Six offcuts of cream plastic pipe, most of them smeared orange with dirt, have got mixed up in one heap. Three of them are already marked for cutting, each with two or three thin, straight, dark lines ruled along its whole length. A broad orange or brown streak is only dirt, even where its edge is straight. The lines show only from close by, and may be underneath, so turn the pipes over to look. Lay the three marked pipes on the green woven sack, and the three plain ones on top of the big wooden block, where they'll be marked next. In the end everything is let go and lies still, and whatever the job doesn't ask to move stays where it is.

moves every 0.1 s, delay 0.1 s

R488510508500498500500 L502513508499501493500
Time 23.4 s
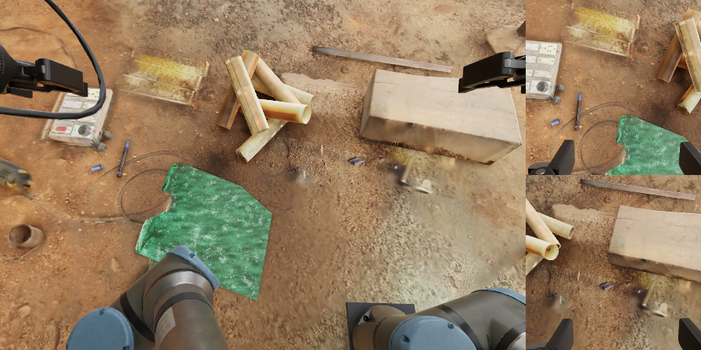C566 R584582320502588548600500497087 L418586324504588547600497499088

R475519517501497500500 L503525515499501485500
R459532529502495500500 L505542525498502475500
R452538533502494500500 L506549529497502471500
R446544538502493500500 L507556534496503468500
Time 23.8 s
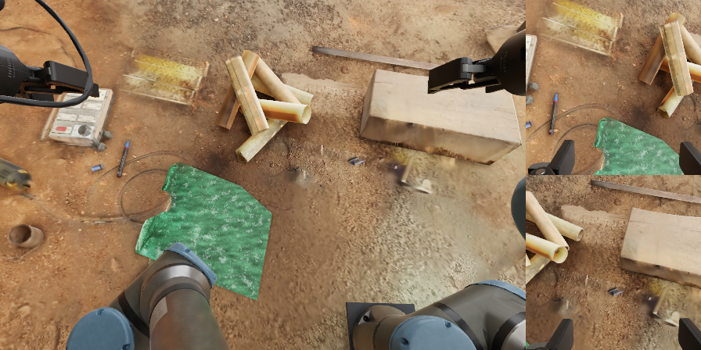C566 R575590327499587549600500502087 L419596330522586546597476497088

R444545539501493501500 L507557535496503467500
R443546540502493501500 L507558536497502466500
R442546539502493501500 L506558536497502465500
R442546539502492500500 L506558535497502466500
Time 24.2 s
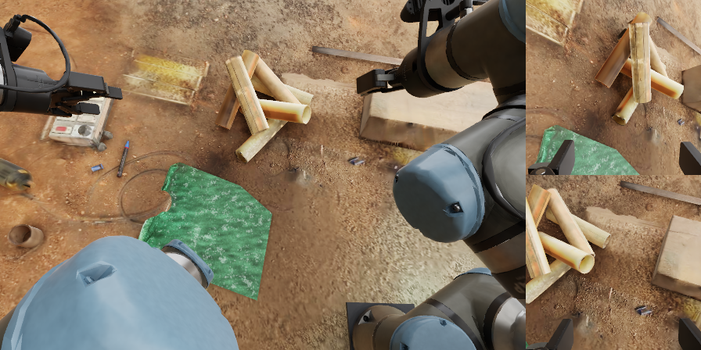C566 R551608343493586551599501512087 L422619345562568540575434496088

R443546540502492500500 L506557535497503466500
R443546540502492500500 L506557536497503466500
R442546539502493500500 L506557536497503466500
R442546539502493500500 L507556533497503467500
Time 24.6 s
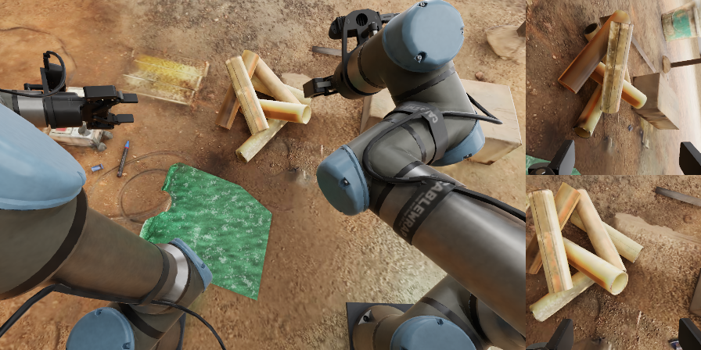C566 R533623355489584552598501520087 L424638356584541536545411497088

R442545540502493500500 L508554530497502468500
R443545540502492500500 L509547524497502473500
R442545540502492500500 L508541519498502477500
R444544539502493501500 L505522510499501487500
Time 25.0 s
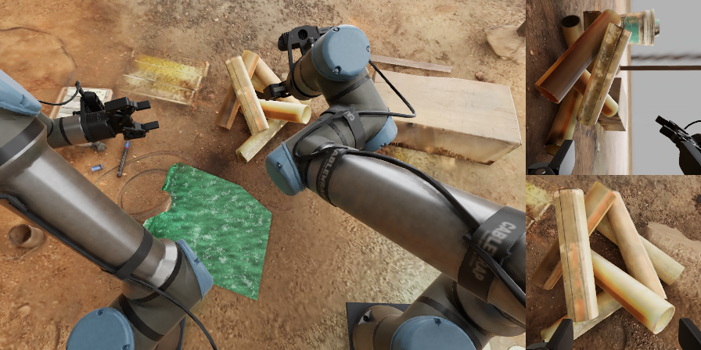C566 R510642371483583553595500531087 L427658367595504532505400500088

R445543537502493501500 L502510504500500495500
R454536531501494501500
R460531526501495500500
R478517515
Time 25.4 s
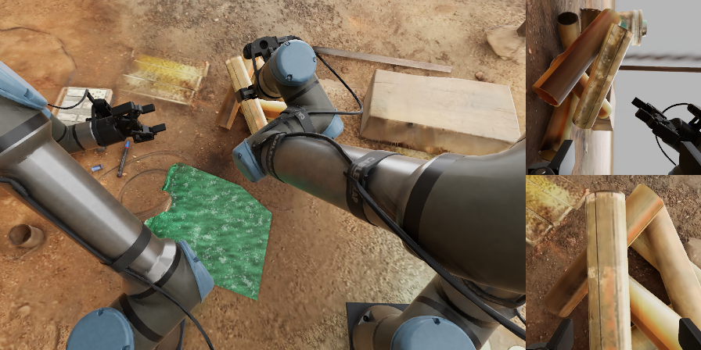C566 R494654382478582553593500537087 L428661368595500532500400500088

R490508507
hold
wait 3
R497509506
R494518511
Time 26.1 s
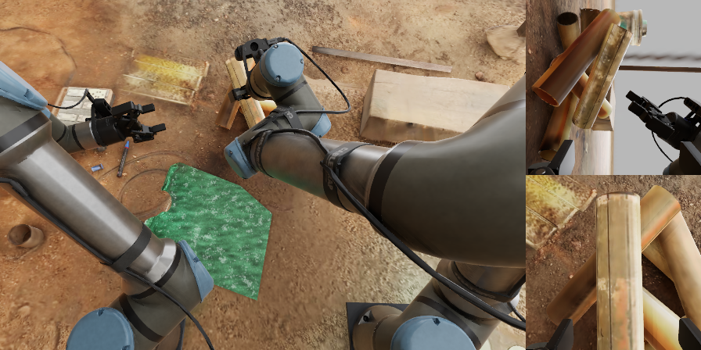C566 R490657385478582553592500539087 L428661368595500532500400500088

R491527516
R491530518
R491529518
R493527517
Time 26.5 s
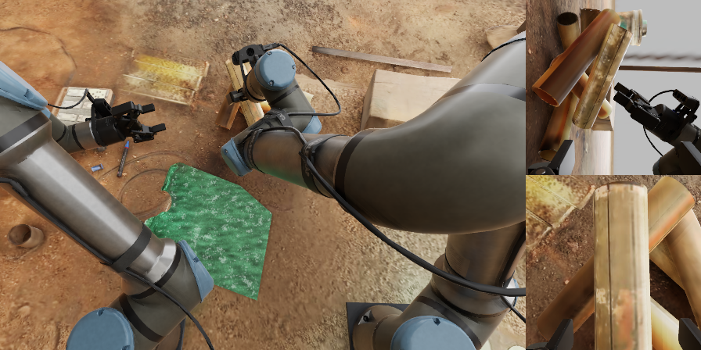C566 R487667391478582553592500539087 L428661368595500532500400500088

R494521513
R496518511
R497510506
R498507504
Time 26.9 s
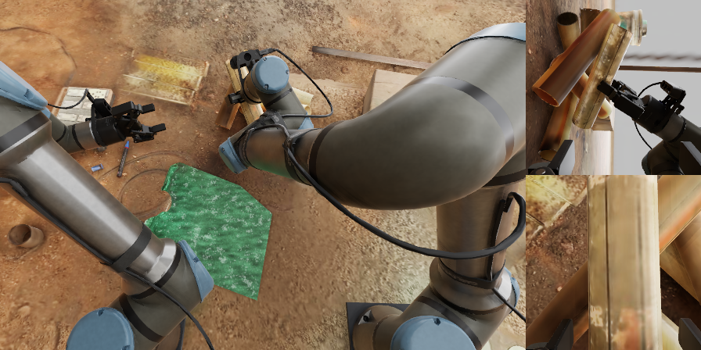C566 R484675396478582553592500539087 L428661368595500532500400500088

R499501501500499500460
R500499501500499500460
R500498500500500500460
R500498500500500500460
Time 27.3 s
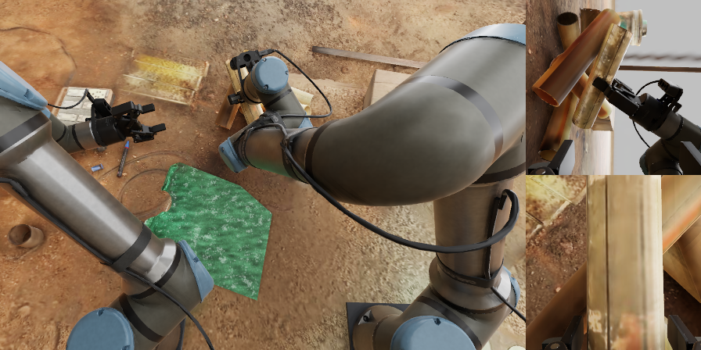C566 R484675396477582553592500539065 L428661368595500532500400500088

R500498500500500500460
R500498499500500500460
R500498500500500500460
R500499500500500500460
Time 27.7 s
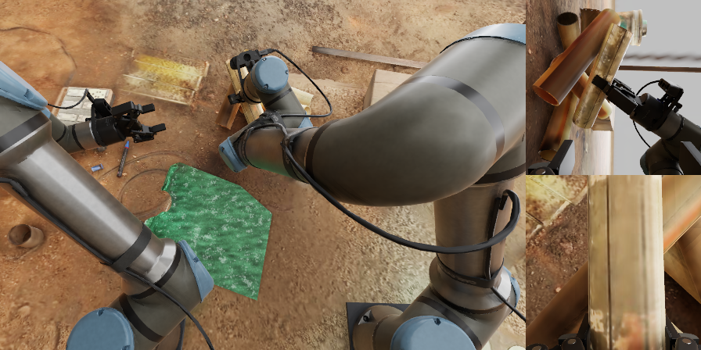C566 R484675396478582553592500539055 L428661368595500532500400500088

hold
hold
hold
R500489499
R499479498
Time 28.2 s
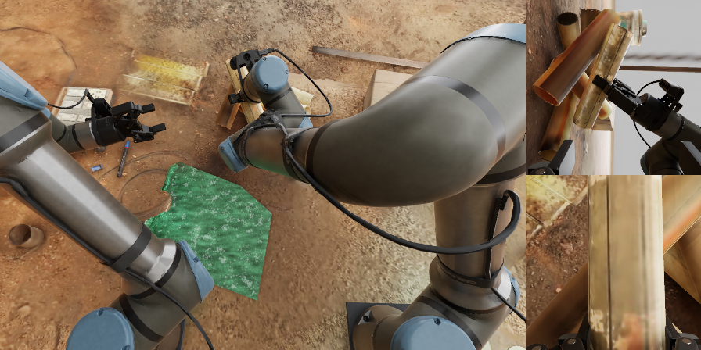C566 R484675396478582553592500539055 L428661368595500532500400500088

R496470486499498500490
R493471476498495499490
R490477455496491498490
R487483443496488497490
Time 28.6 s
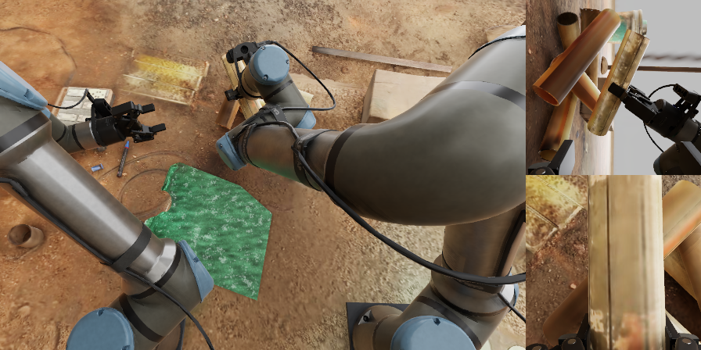C566 R483665390476583551590500543055 L428661368595500532500400500088

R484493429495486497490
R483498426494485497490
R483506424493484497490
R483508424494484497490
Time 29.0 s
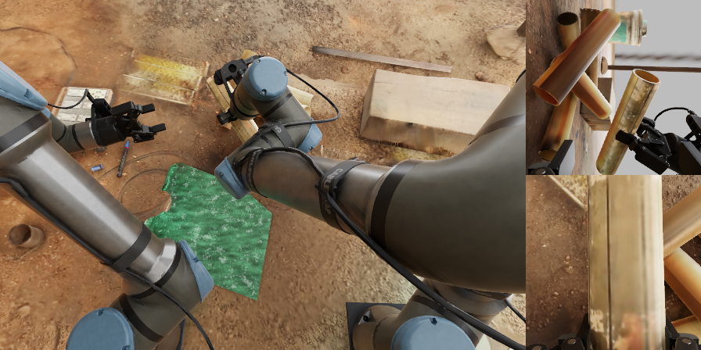C566 R477662365471587540582500558055 L428661368595500532500400500088

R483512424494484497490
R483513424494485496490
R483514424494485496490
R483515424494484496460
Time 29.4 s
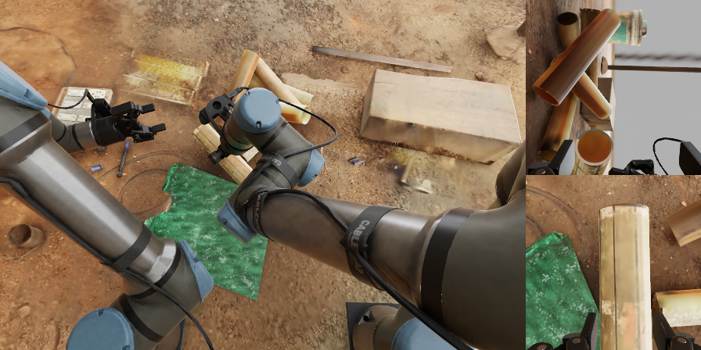C566 R471666338469591527569502573045 L428661368595500532500400500088

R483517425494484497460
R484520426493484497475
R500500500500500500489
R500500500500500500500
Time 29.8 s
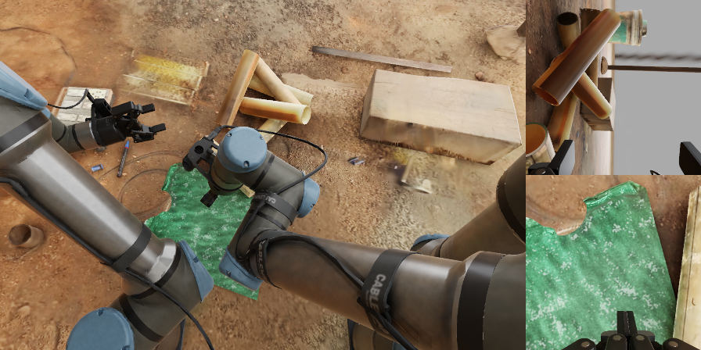C566 R465672311468594514553506584000 L428661368595500532500400500088

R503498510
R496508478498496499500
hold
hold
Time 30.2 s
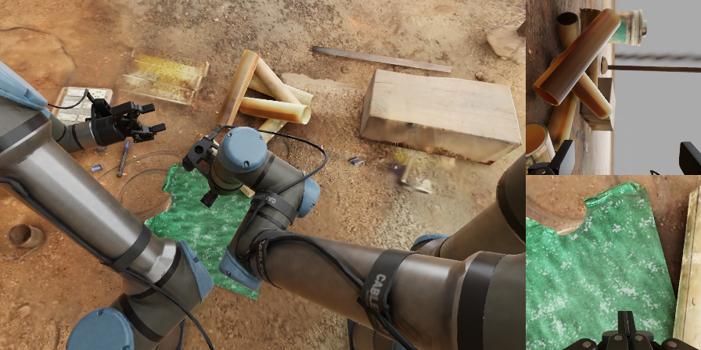C566 R466672314468593515555505583000 L428661368595500532500400500088

hold
hold
R510503510500503499540
R520507519501507498540
R532511531501511497540
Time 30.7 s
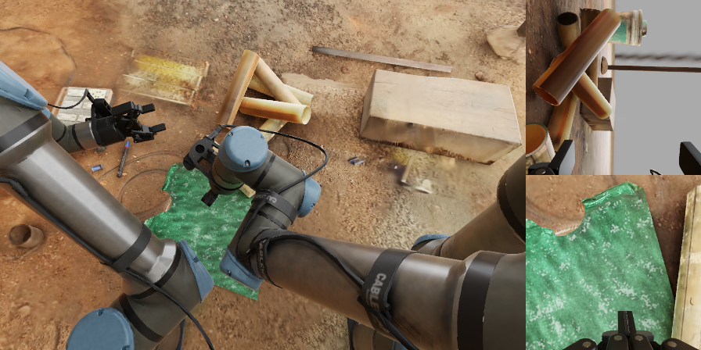C566 R469672317469594517558504581012 L428661368595500532500400500088

R536513534502512497540
R535512534501512497540
R531510530502510497540
R518506517501506498534
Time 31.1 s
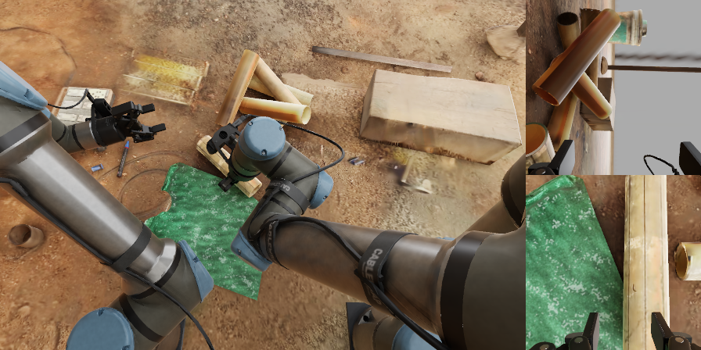C566 R481676329476594523569501572060 L428661368595500532500400500088

R508503507501502499522
R500501500500500500510
hold
hold
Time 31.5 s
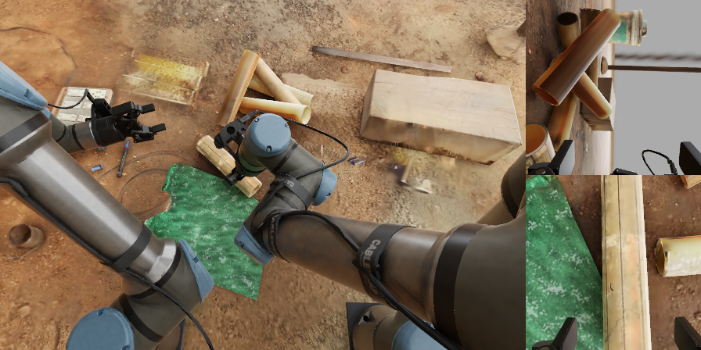C566 R483677330477594524571500571082 L428661368595500532500400500088

hold
R499510505496500505500
R499520510493499509500
R498528513491499511500
R496529512493499509500
R494525508495500506500
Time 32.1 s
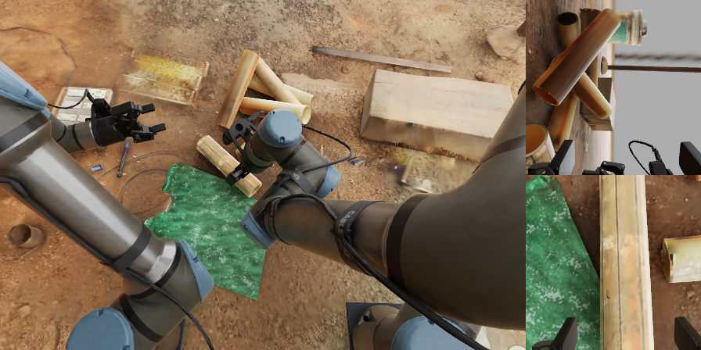C566 R482684334467593516569512571082 L428661368595500532500400500088

R493522506498500503500
R493517503
R494516503
R495513502
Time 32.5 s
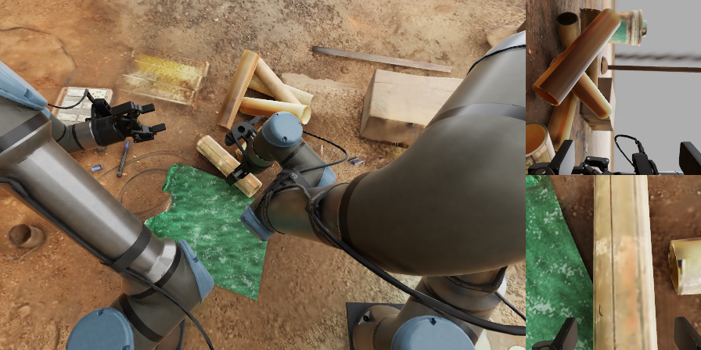C566 R480692336463592513569517570082 L428661368595500532500400500088

R495513502
R495511502
R495510501
R496507501
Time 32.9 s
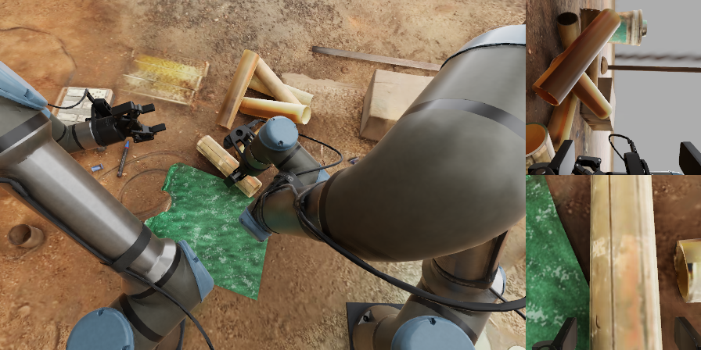C566 R478697336463592513569517570082 L428661368595500532500400500088

R497506501
R499501501500500500460
R500499500500500500460
R500498500500500500460
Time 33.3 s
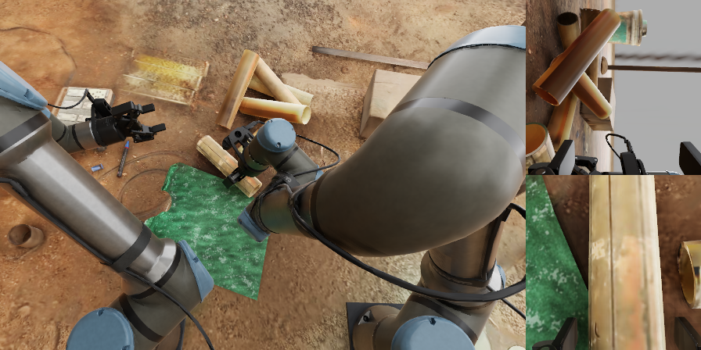C566 R477698337463592513569517570074 L428661368595500532500400500088

R500499500500500500460
R500499500500500500460
R500499500500500500460
R500488499500500500460
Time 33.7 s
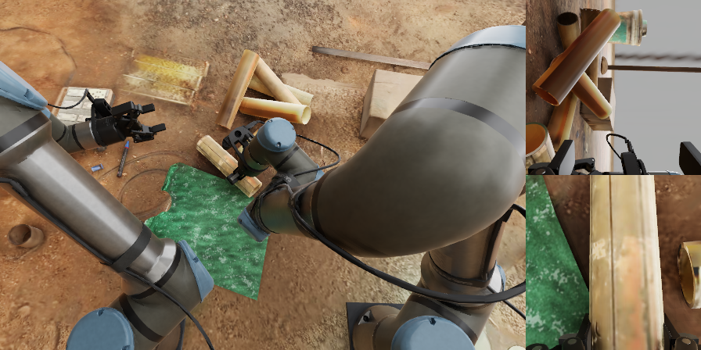C566 R477698337463592513569517570055 L428661368595500532500400500088

R500477498
R498464488500497500490
R497461478501495500490
R494463459502491500490
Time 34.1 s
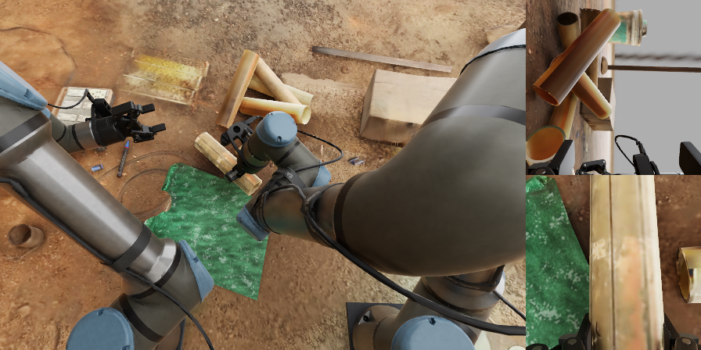C566 R477689334463592513568517572055 L428661368595500532500400500088

R493468447503489501490
R491479433503487501490
R491485428503486501490
R490499425504486500490
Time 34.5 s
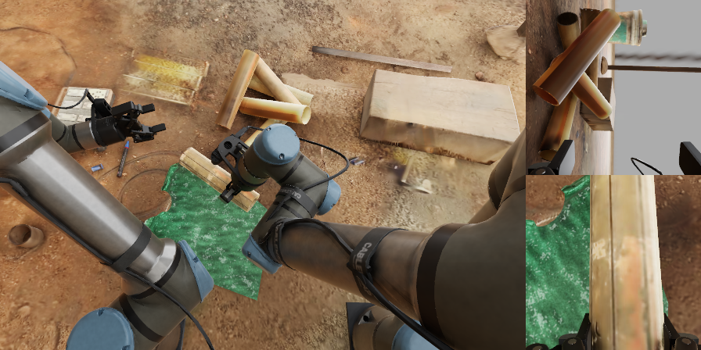C566 R474679314461591510557515581055 L428661368595500532500400500088

R490506427504485500490
R491520438503488500490
R493527448502490501490
R496533467502494500490
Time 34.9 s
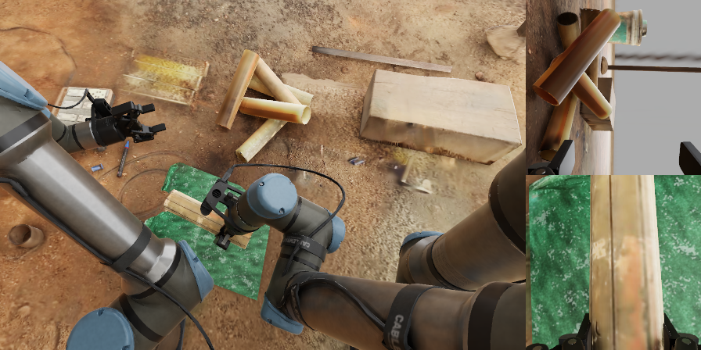C566 R471683287459591507541512591055 L428661368595500532500400500088

R498533479501495500490
R499525493
R500519496
R500510499
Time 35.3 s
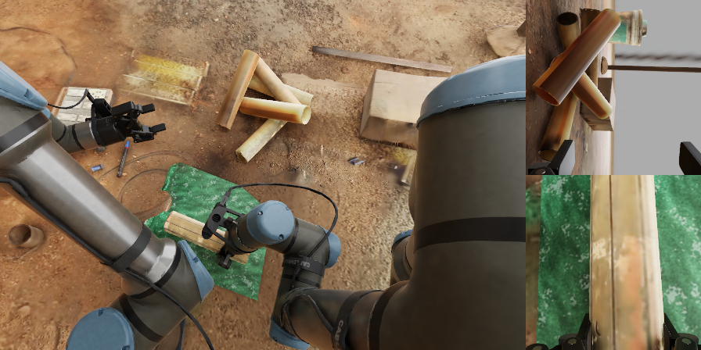C566 R470693282458591506537511592055 L428661368595500532500400500088

R500507500
R500503500500500500520
R500502500500500500520
R500500500500500500520
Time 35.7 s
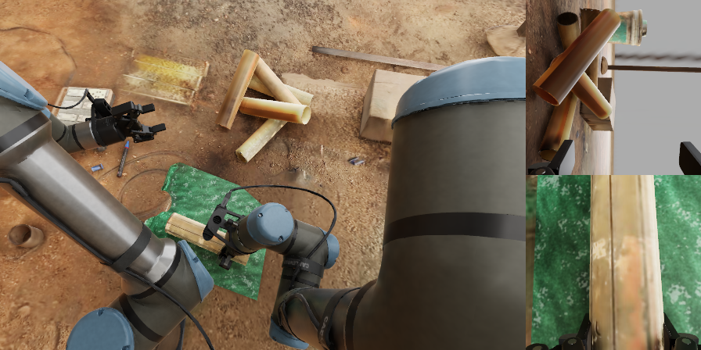C566 R470695282458591506537511592059 L428661368595500532500400500088

R500501500500500500516
hold
hold
hold
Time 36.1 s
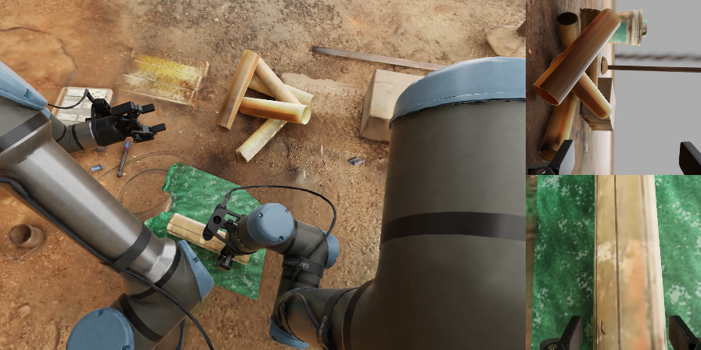C566 R470695282458591506537511592075 L428661368595500532500400500088

hold
R503489500
R505477501500501500500
R506465511501505500500
R506462521502509500500
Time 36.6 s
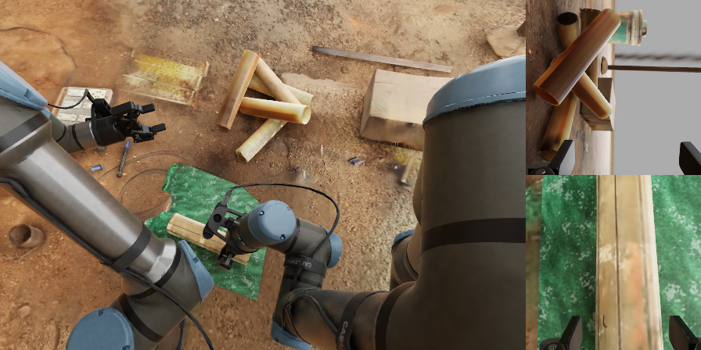C566 R471690282459591506537511592075 L428661368595500532500400500088

R504462540503517500500
R503465552504522500500
R500471565505527500500
R500475569505528500500
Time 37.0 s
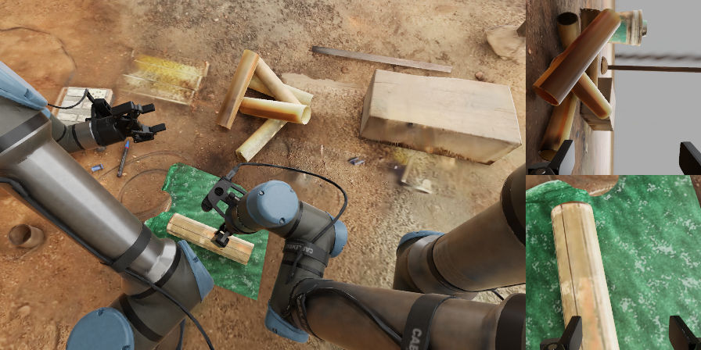C566 R473677297462591519557507582075 L428661368595500532500400500087

R500482574505529500500
R501488575505529500500
R500494576505529500500
R500497576505530500500
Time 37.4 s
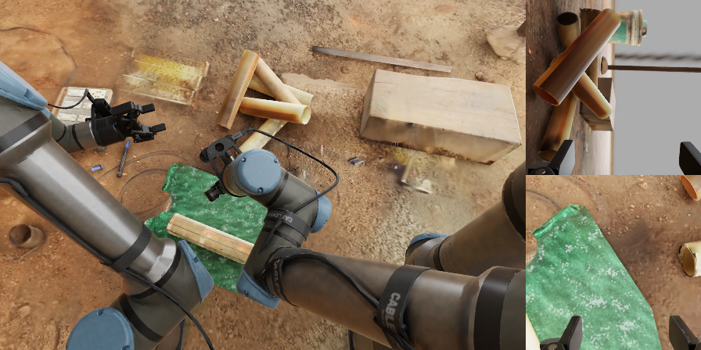C566 R473671324472589537582502557075 L428661368595500532500400500087

R500499576505530499500
R501499576505530499500
R501498576505529500500
R502498576505529500500
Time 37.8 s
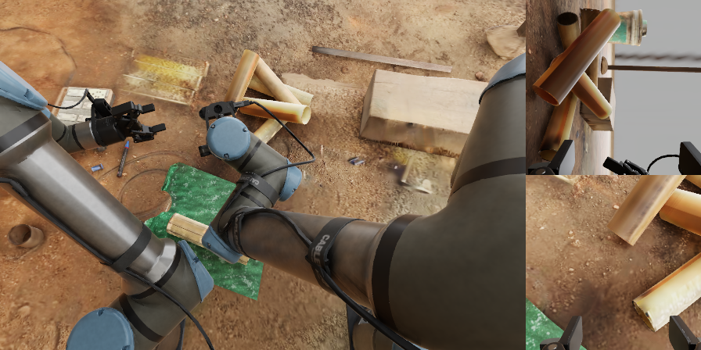C566 R472670351489586550597499522075 L428661368595500532500400500087

R501496576505529500509
R501495576505530499508
R501493573505529500508
R501492570504528500500
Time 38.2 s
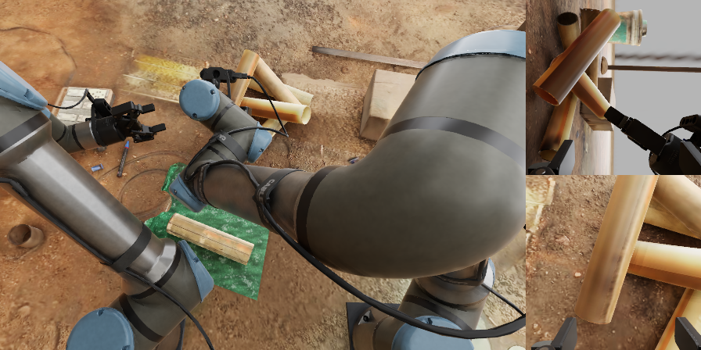C566 R473668379510582556599499485083 L428661368595500532500400500087

R501492559504523500500
R501493550503520500500
R501497528502511499500
R500499512501505500500
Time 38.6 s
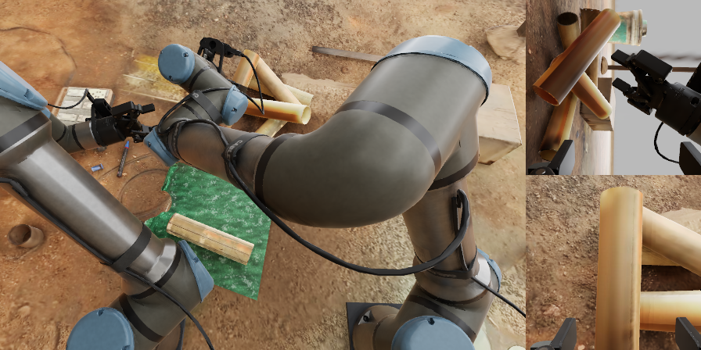C566 R473665401527580554590500456083 L428661368595500532500400500087

R500501500
hold
hold
hold
